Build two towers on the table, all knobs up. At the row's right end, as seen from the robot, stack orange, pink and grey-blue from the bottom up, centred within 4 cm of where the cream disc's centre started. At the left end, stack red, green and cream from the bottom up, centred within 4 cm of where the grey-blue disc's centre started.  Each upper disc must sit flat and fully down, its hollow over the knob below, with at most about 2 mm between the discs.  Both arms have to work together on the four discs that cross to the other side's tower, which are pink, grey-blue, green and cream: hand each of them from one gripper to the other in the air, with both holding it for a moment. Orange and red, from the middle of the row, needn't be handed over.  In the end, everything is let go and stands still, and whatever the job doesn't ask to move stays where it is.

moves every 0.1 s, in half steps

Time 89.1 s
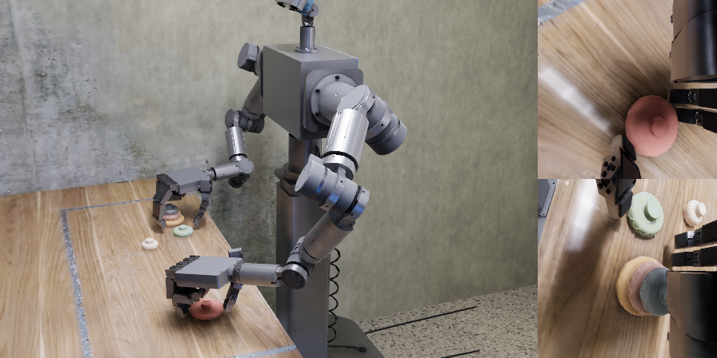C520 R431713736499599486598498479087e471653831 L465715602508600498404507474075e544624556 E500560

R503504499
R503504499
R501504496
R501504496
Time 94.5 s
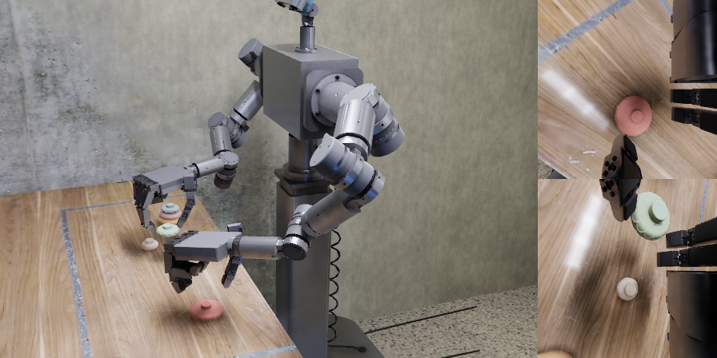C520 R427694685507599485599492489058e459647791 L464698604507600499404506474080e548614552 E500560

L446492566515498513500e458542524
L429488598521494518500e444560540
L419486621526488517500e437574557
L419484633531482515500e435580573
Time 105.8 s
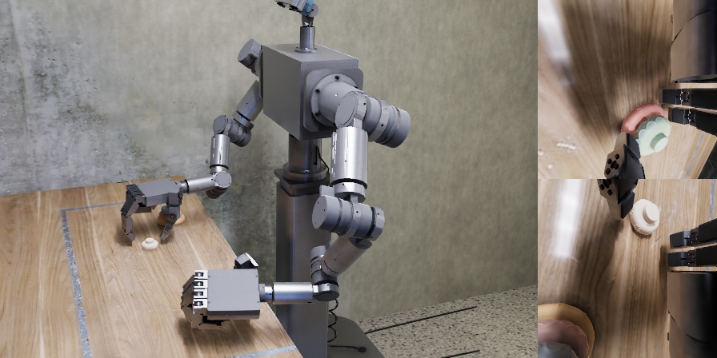C520 R410713709497599485596499471077e463652800 L468714598484588544428520434058e554640565 E500560

R501504498 L500504500
R501504498 L500504500
L500504500
R501504498
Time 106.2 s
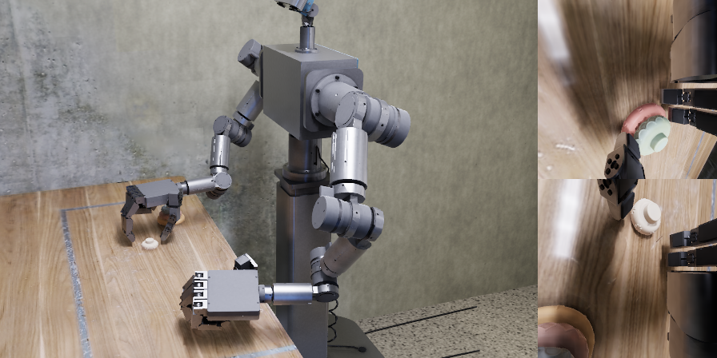C520 R410714709497599485596499471077e463652800 L468714598484588544428520434058e554641566 E500560

R501504498
R501504498
R501504498
R501504498
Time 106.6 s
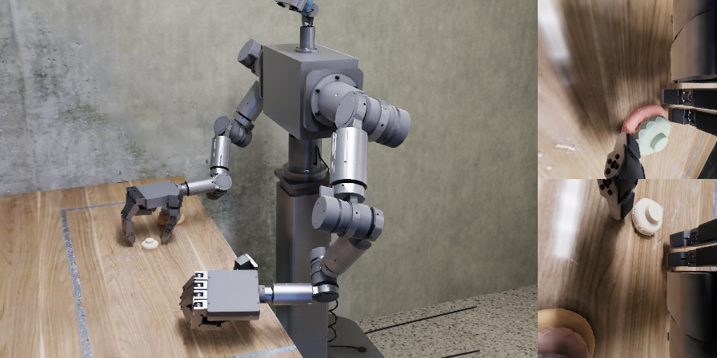C520 R410715709497599485596499471077e464652799 L468715598484588544428520434058e554641566 E500560

R501504498
hold
hold
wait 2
R500504494500500500490
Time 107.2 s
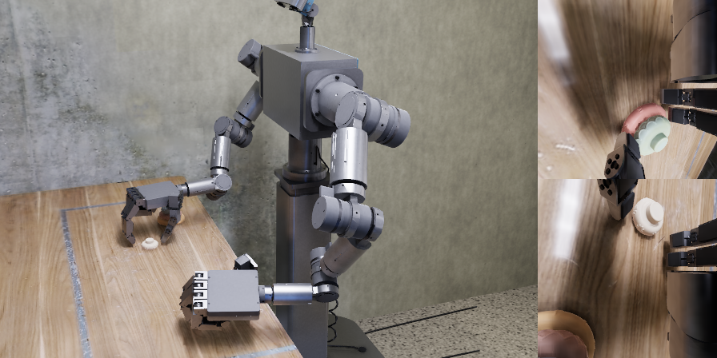C520 R410716708497599485596499471073e464652798 L468715598484588544428520434058e554641566 E500560

R500506487500500500490
R501504492500500500494
R499504497
R500502500500500500495
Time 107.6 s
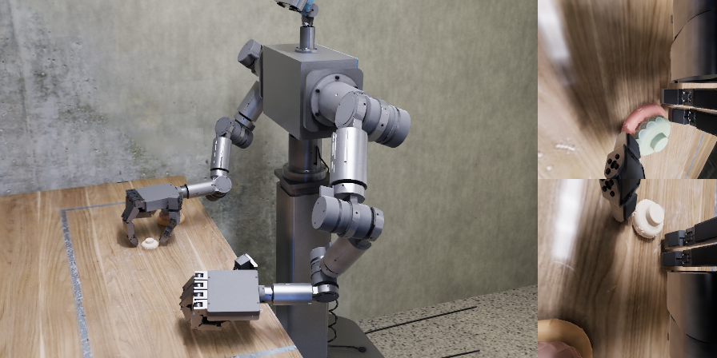C520 R410717707497599485596499471064e465652796 L468715598484588544428520434058e554641566 E500560

hold
hold
hold
hold
hold
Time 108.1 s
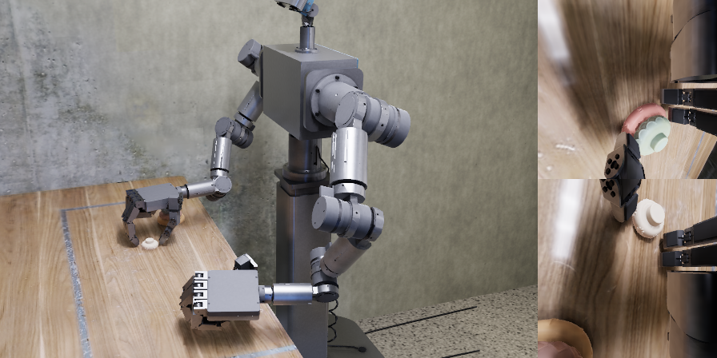C520 R410717707497599485596499471062e465652796 L468715598484588544428520434058e554641566 E500560

R500500500500500500481 L500502500500500500526
R500500500500500500482 L500502500500500500526
R500502500500500500494 L500500500500500500510
hold
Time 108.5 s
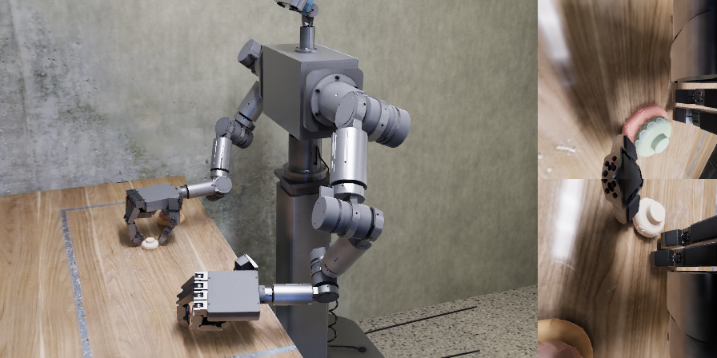C520 R410717707497599485596499471046e465652797 L468715598484588544428520434083e554640565 E500560

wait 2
R500474500 L500474500
R500450500 L500450500
R498420499 L499420497502500501485
R497402501 L499400497500500500485
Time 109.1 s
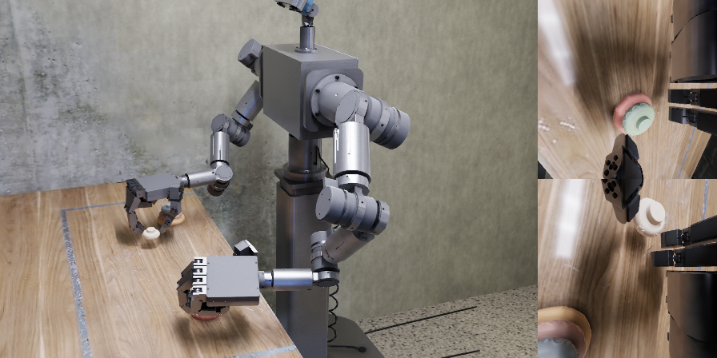C520 R411705706497599486596499472046e461651801 L468702599484588544428520434072e556633560 E500560

R498438499 L499438497500500500495
R498484499 L499482497
hold
hold
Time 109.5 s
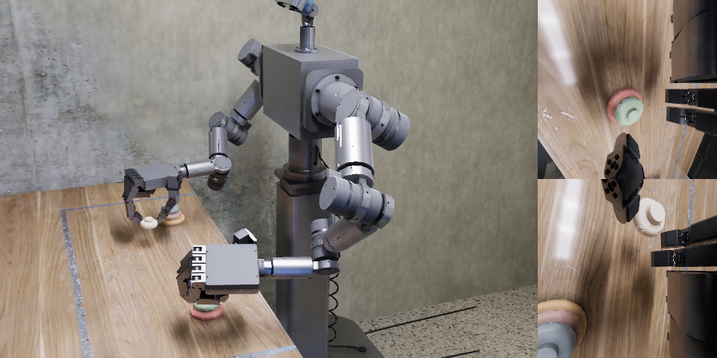C520 R410699706497599485596499472046e459650802 L468697598484588544428520434069e557628556 E500560

hold
R531490451501490496500e501496471
R593470367505472491500e504484419
R614458348503466491500e505478409
R562472420499480496500e503486453
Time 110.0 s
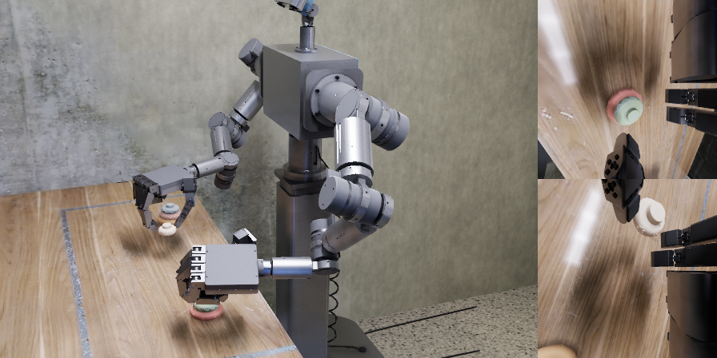C520 R427694685505599488599494489046e460647791 L468697598484588544428520434069e557628556 E500560

R512492483
hold
hold
hold
L492502510e494508504
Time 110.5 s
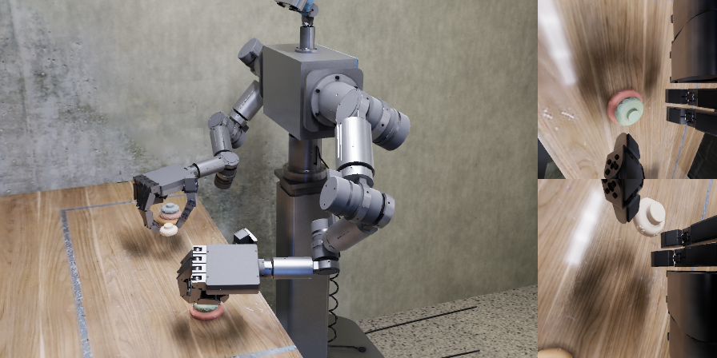C520 R427694684505599488599494490046e459647790 L468698598485588544428520434069e556629557 E500560

L473508535501502503500e482524517
L452512568503506505500e466544533
L433514600504508506500e451558551
L417508626506510508500e441564569
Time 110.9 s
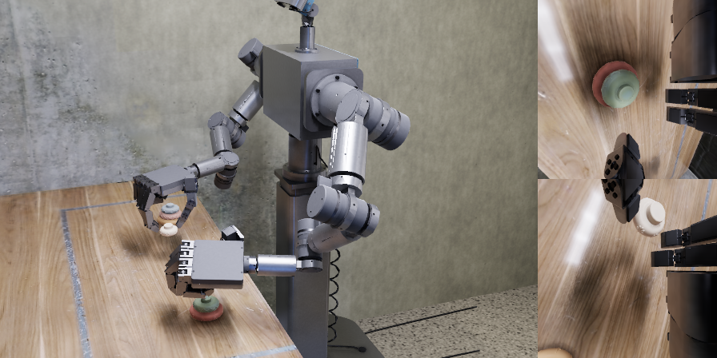C520 R427694684505599488599494490046e459647790 L457700614484587546424519437069e549638565 E500560

L413500644508510507500e438564585
L417492653509506505500e438558597
L424480656511506506500e442548603
L435474649511506504500e451536602
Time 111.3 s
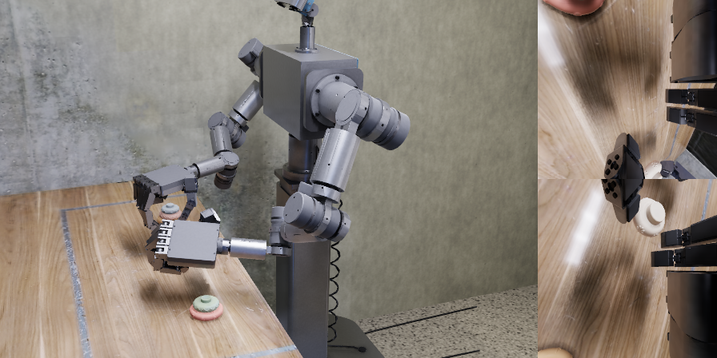C520 R427694684505599488599494490046e460647790 L440699646483583552420520443069e537649584 E500560

L448472628510504501500e461524590
L466474600508504501500e472514571
L481484561e483506543
L492494523e494502517
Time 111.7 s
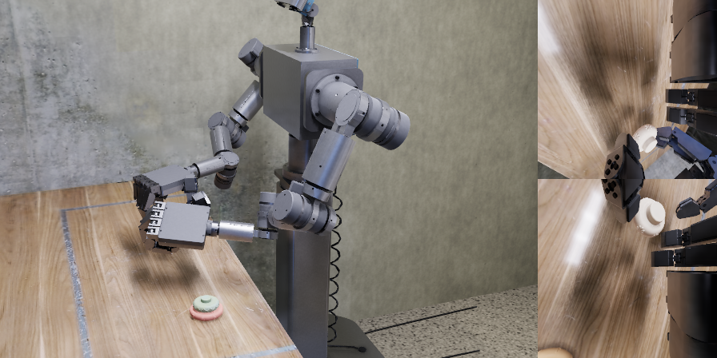C520 R427694684505599488599494490046e460647790 L434694664484581556419522446069e532652597 E500560

L499498504
hold
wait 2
L497506508503500499500e498502512
L494516525506500500500e497506535
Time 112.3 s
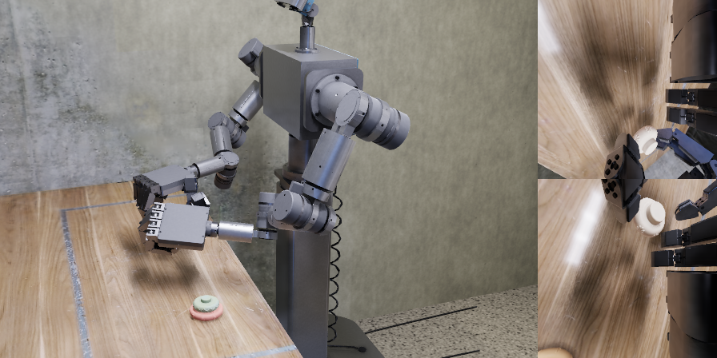C520 R427694684505599488599494490046e460647790 L433696665484580557419523446069e532652599 E500560

L495518528e497506541
L499510516e497504520
L501502504
hold
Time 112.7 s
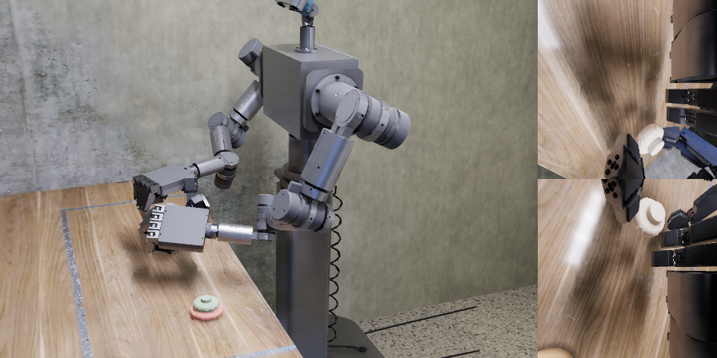C520 R427694684505599488599494490046e460647790 L433697667484580558419523446069e531653603 E500560

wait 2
L499500502500500500495
L501498504500500500495
L500498506
L501500504
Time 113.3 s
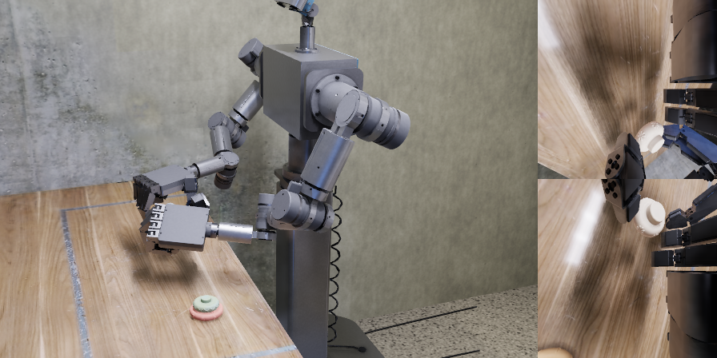C520 R427694684505599488599494490046e460647790 L433697668484580558419523446065e531653604 E500560

L501500504
L499500504
L498500506
L498500506
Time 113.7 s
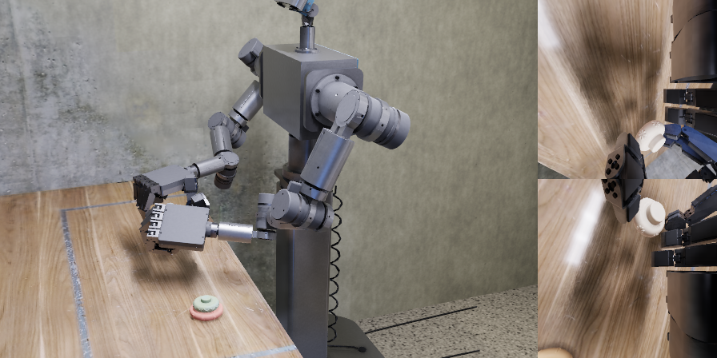C520 R427694684505599488599494490046e460647790 L433697669484580558419523446065e531653604 E500560

L499500504
hold
L499500504
L498500506
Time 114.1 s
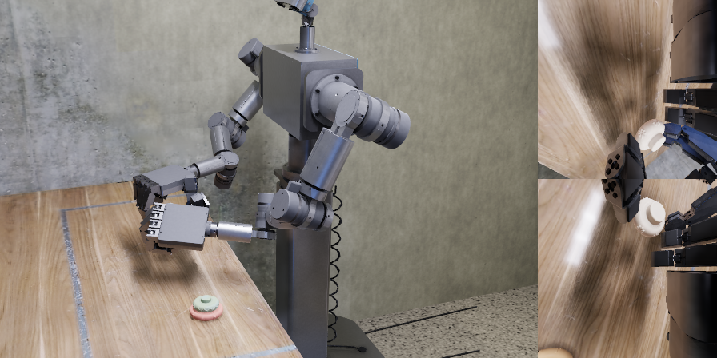C520 R427694684505599488599494490046e460647790 L432697670484580558419523446065e531653605 E500560

hold
L500500500500500500479
L500500500500500500479
L500500500500500500493
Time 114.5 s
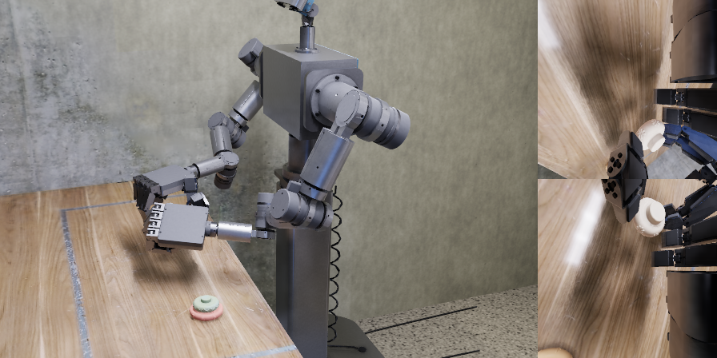C520 R427694684505599488599494490046e460647790 L432697670484580558419523446046e531653605 E500560

hold
hold
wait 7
R500500500500502500524
R500500500500500500524
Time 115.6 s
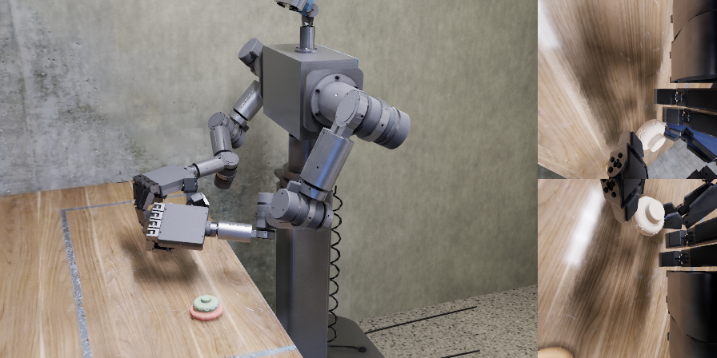C520 R427694684505599488599494489065e460647790 L432697670484580558419523446046e531653605 E500560

R500500500500500500508
hold
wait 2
R496486511 L503492492
R492474523 L506482487
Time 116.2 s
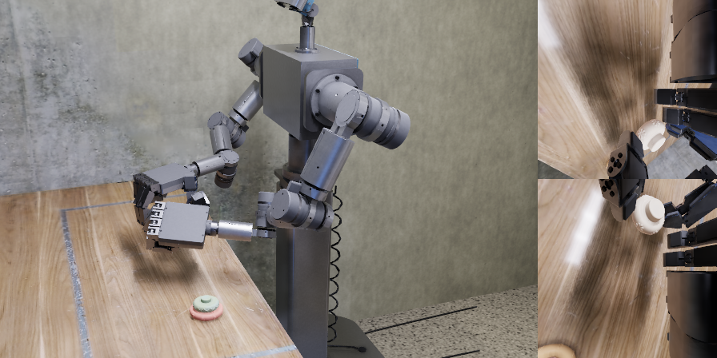C520 R427692686505599488599494489070e459647792 L433696670484580558419523446046e531653604 E500560

R488456536500500500520 L507470479
R486442542500500500520 L508462477
R489464526500500500507 L503476486
R496490507 L499494496
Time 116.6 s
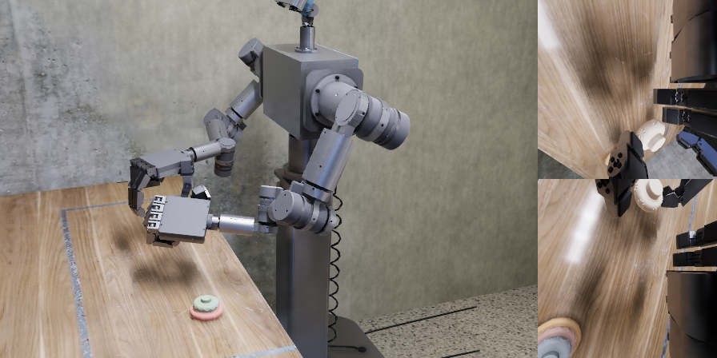C520 R424683692504599488599494489090e455646799 L434690666484580558419523446046e532652597 E500560

hold
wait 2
L506506483e504498489
L525522437498494499500e512492458
L550538377496490501500e522480421
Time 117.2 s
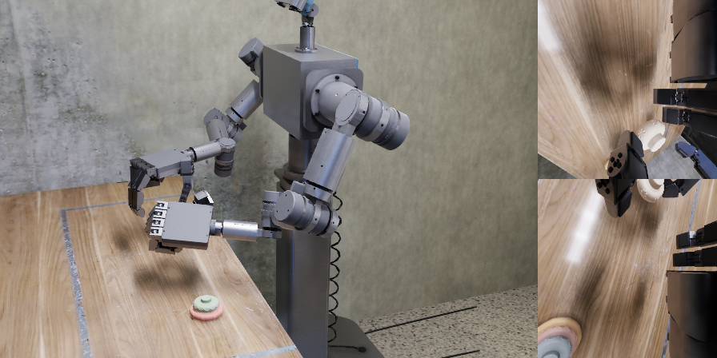C520 R424683692505599488599494489090e455646799 L437693657482580558421523444046e534650590 E500560

L574546331494488500500e536464394
L594540300492484497500e546448382
L607524293493482496500e552436387
L606506308495484496500e553432404
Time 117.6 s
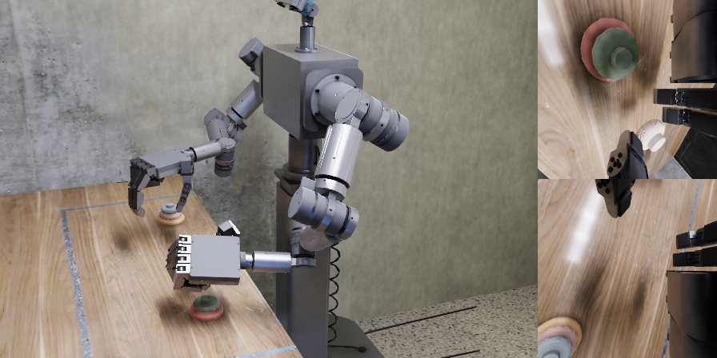C520 R424683692505599488599494489090e455646799 L457699616476582553428522434046e542640569 E500560

L594494346497486497500e544440430
L561492404496490499500e528462461
L522498465e511486487
L504500493
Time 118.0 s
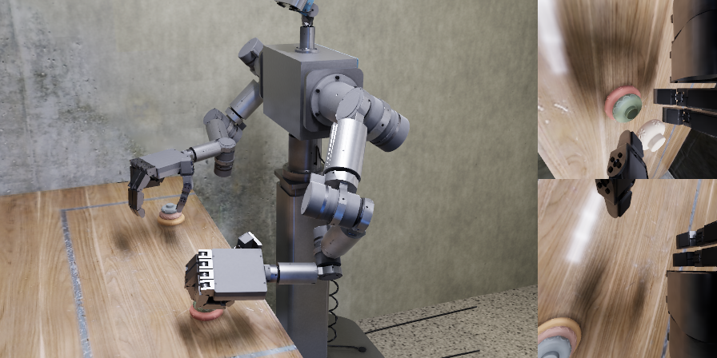C520 R424683692505599488599494489090e455646799 L468698599474583549433521429046e548633561 E500560

hold
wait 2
L498512499e498508506
L498536499e496524518
L500554500e497536528
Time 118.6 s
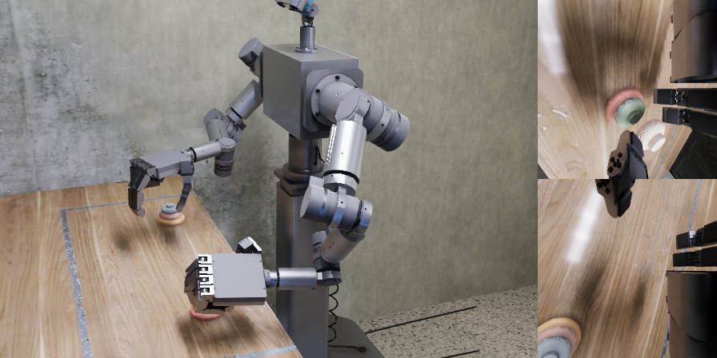C520 R424683692505599488599494489090e455646799 L468703598474583550433521429046e548635562 E500560

L502544501e498530525
L501520503e499512510
L501504503
hold
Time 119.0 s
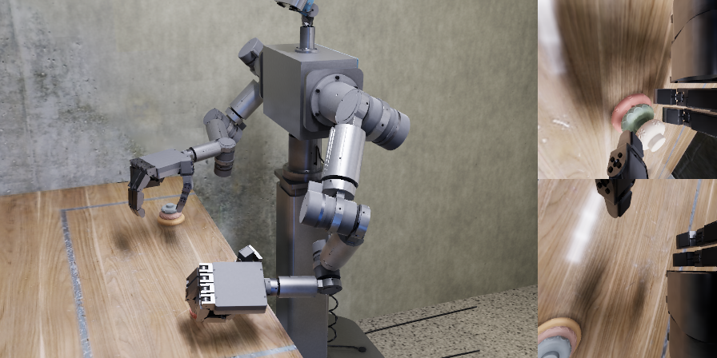C520 R424683692505599488599494489090e455646799 L468707599474583550433521429046e548639565 E500560

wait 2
L499504502
L497506501
L497506501
L500504500
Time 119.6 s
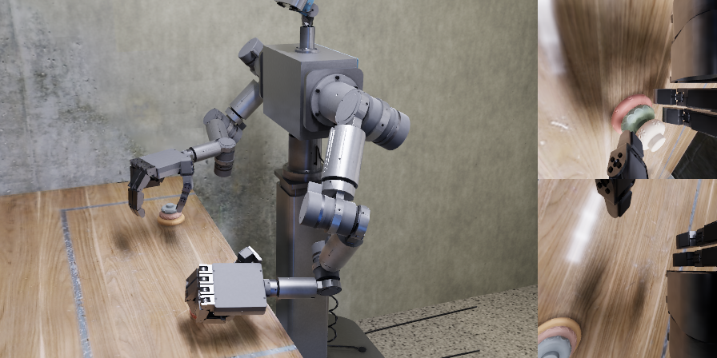C520 R424683692505599488599494489090e455646799 L468708599474583549433521429046e548640566 E500560

L500506500
L500506500
L500504500
L500504500
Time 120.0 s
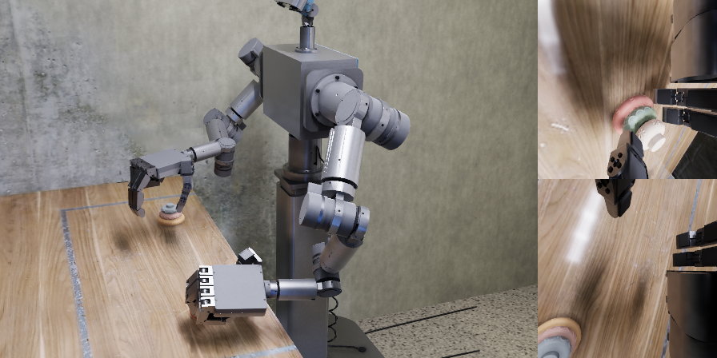C520 R424683692505599488599494489090e455646799 L468709599474583550433521429046e548640567 E500560

L500504500
L500504500
L500506500
L498506499
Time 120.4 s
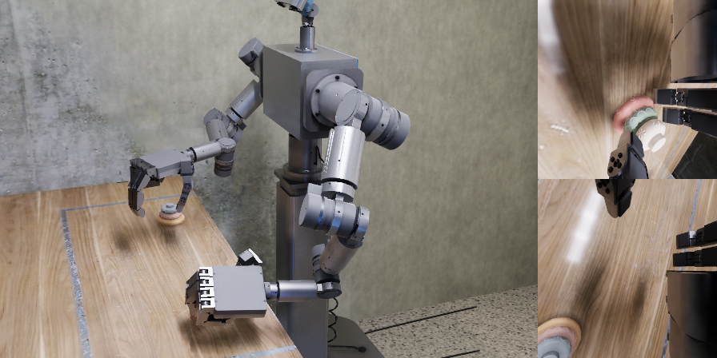C520 R424683692505599488599494489090e455646799 L468710599474583550432521429046e548641567 E500560

L500506500
L500504500
L500504500
L500504500
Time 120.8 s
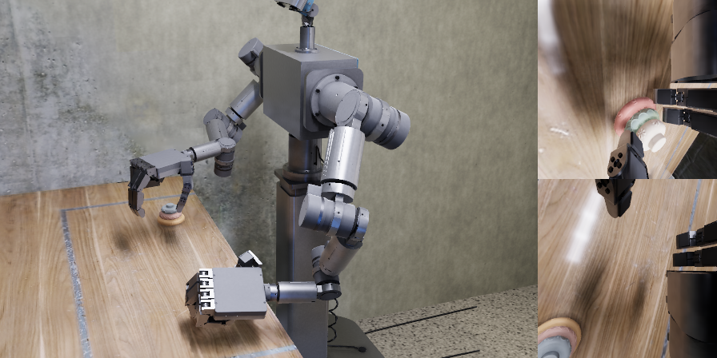C520 R424683692505599488599494489090e455646799 L468711599474583550433521429046e548642568 E500560

hold
hold
hold
hold
L500502500501500498527
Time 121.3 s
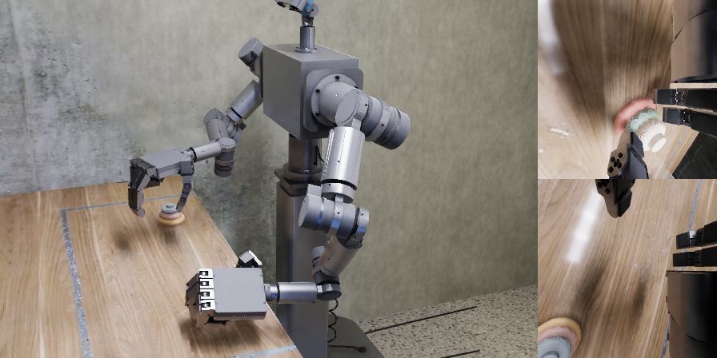C520 R424683692505599488599494489090e455646799 L468711599474583550432521429054e548642568 E500560

L500502500501500498527
L500500500502500501509
hold
hold
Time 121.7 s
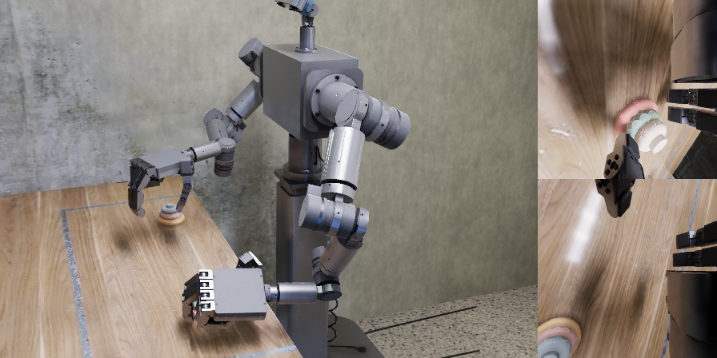C520 R424683692505599488599494489090e455646799 L468711599474583550433522429072e548641567 E500560

hold
L497474501
L497450501
L499420497500500500519
L501400498500500500519
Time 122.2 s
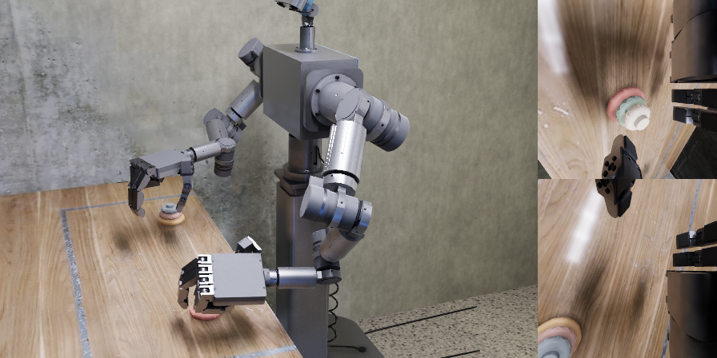C520 R424683692505599488599494489090e455646799 L468699600475583550433522429088e548634562 E500560

L499436497502500501507
L499484497
hold
hold
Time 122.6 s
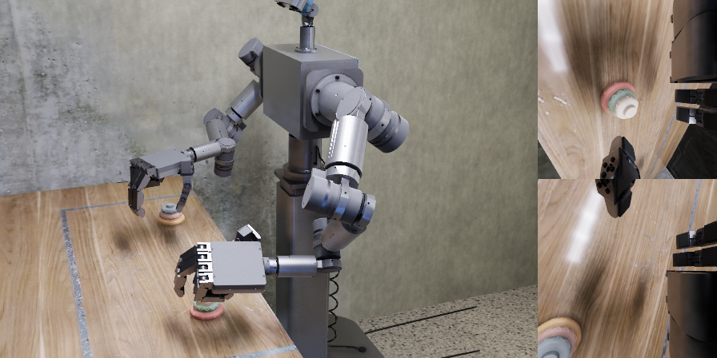C520 R424683692505599488599494489090e455646799 L467693599474582550433522429091e548629558 E500560

hold
hold
hold
hold
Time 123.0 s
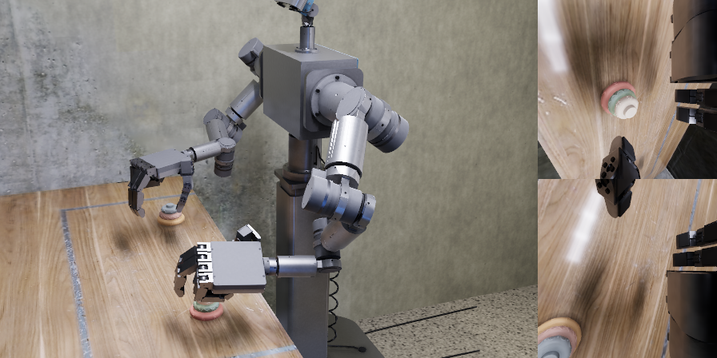C520 R424683692505599488599494489090e455646799 L467693599474582550433522429091e548629558 E500560

hold
hold
hold
hold
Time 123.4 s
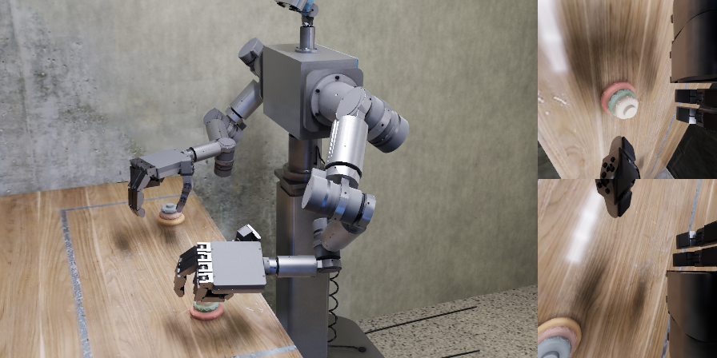C520 R424683692505599488599494489090e455646799 L467693599474582550433522429091e548629558 E500560

hold
hold
hold
hold
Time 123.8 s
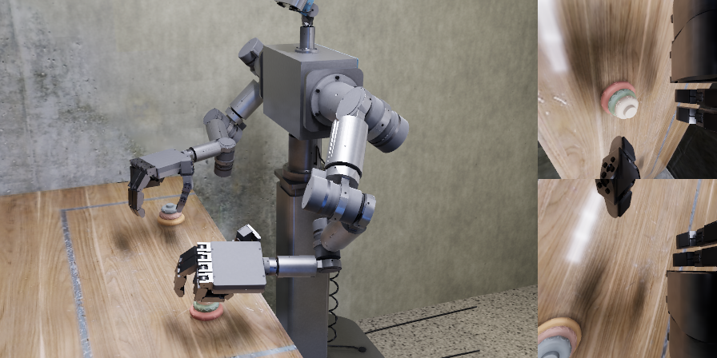C520 R424683692505599488599494489090e455646799 L467693599474582550433522429091e548629558 E500560

done
